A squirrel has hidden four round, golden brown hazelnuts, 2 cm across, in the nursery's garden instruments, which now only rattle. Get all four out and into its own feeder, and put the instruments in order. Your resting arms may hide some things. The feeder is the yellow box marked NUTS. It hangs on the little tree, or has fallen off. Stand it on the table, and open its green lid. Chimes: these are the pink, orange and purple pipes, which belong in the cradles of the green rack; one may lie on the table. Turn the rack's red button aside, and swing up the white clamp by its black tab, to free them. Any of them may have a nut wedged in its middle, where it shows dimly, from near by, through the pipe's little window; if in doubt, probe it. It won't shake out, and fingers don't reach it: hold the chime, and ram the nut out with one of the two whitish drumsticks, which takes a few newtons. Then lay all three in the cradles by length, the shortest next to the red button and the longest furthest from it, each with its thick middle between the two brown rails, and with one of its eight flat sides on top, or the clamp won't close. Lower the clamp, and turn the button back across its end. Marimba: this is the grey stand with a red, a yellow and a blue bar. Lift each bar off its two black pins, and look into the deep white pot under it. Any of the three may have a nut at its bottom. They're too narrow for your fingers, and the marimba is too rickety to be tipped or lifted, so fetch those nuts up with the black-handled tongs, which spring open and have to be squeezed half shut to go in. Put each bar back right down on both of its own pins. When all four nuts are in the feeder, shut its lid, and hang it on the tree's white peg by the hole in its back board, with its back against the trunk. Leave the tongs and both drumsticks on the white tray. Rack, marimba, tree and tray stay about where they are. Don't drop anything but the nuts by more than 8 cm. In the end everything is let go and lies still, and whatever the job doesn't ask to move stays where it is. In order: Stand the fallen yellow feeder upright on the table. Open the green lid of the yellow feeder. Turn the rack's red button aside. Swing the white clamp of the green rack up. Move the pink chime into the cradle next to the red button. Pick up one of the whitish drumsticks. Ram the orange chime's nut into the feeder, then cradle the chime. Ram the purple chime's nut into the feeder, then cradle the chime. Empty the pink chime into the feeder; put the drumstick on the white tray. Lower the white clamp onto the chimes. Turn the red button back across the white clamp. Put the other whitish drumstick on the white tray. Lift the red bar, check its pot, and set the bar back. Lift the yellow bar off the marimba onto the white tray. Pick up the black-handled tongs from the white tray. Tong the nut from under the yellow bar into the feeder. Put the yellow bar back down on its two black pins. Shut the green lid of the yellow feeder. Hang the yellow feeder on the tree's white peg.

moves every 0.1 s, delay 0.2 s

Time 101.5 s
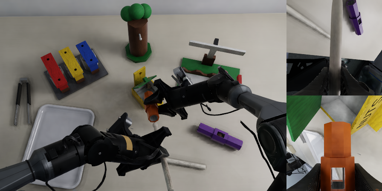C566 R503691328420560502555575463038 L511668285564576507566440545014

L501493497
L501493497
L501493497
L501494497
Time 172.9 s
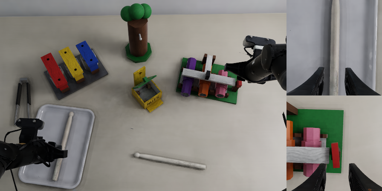C566 R579687350504596527598502480028 L431701298524592532597479487025

R488506506
R476512511
R468516515
R468516517
R478511515
R485511512503500500500
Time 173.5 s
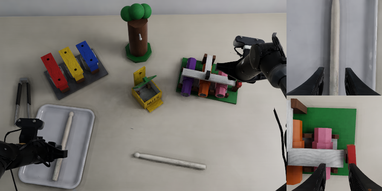C566 R571691353503597525598503480028 L431701298524592532597479487025

R489512509
R492512508
R495513505
R498513502
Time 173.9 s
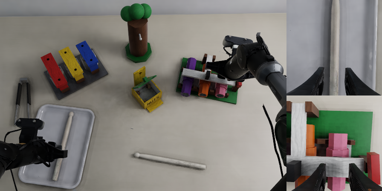C566 R567695356502596526598503480028 L431701298524592532597479487025

R499513501
R500511500
R500510499
R500510499
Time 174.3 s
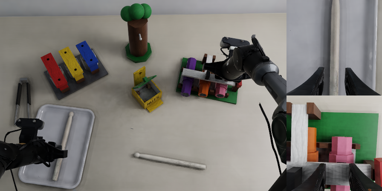C566 R566698357502596527598504479028 L431701298524592532597479487025

R500512499
R500511498
R500508498
R500507498
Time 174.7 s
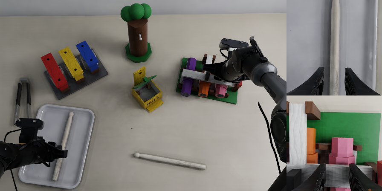C566 R566700357502596528598504479028 L431701298524592532597479487025

R500507497
R500508497
R500508497
R500507497
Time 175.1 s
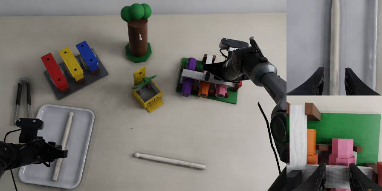C566 R566700357502596528598504479028 L431701298524592532597479487025

R500507497
R500507497
R500495496
R500482496
R510473491499499499500
R520464488499498499500
